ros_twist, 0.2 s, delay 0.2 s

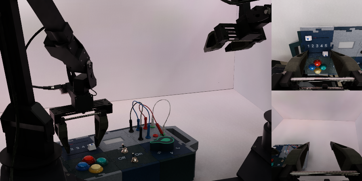R 242 -231 302, 78 25 -58, 23 -97 -11, 69. L 174 167 103, 1 -1 -100, 18 -98 1, 69. Camera -784 314 572, 91 -27 -33, -28 -96 0

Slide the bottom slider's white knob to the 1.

right_twist: {linear: {x: 0.000, y: 0.000, z: 0.000}, angular: {x: 0.00, y: 0.00, z: 0.00}}
right_gripper: {position: 0.069}
left_twist: {linear: {x: -0.006, y: 0.029, z: 0.002}, angular: {x: 0.00, y: 0.00, z: 0.00}}
left_gripper: {position: 0.069}
